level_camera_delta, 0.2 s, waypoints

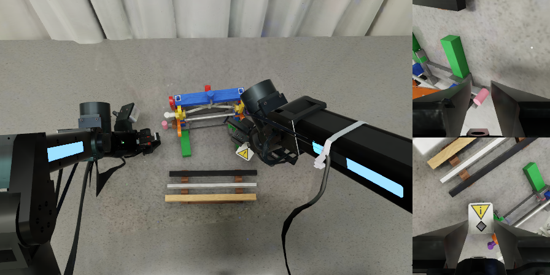R 103 636 233, -14 97 19, -84 -22 50, 37. L -136 710 269, 55 78 32, -82 56 4, 23. Camera 761, 0 93 38, 100 0 0

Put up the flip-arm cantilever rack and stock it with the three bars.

R481478513516485493463 L500500500500500500501
